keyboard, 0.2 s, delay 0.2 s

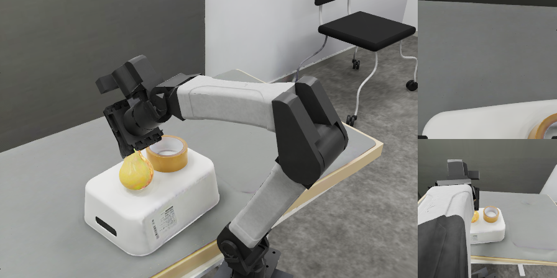R -162 569 805, -49 65 58, 76 -1 65, 31. Camera 743, 0 55 83, 100 0 0

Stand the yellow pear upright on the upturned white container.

> x4
